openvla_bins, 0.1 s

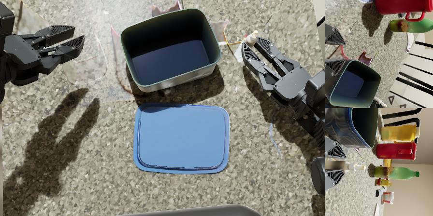R 199 -142 897, -58 -73 35, 81 -57 14, 21. L -174 -139 800, 61 -42 67, 73 63 -28, 27. Camera 894, 2 -23 -97

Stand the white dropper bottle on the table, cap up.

128 128 131 128 128 128 34 128 128 128 128 128 128 66
